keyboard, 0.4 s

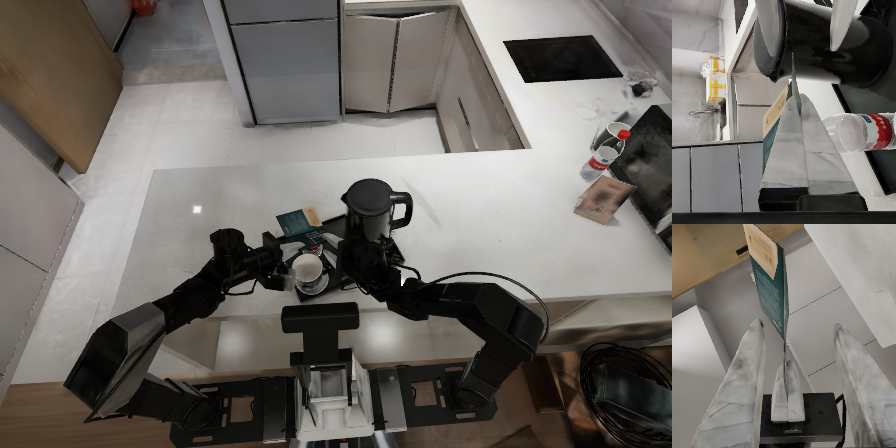R -38 733 410, -64 30 71, -9 89 -45, 41. L -103 711 395, 77 34 54, -8 90 -44, 1. Camera 1022, -2 84 54, 100 2 0

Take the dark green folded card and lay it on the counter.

R> a7 f3 w7 x5 L> x1
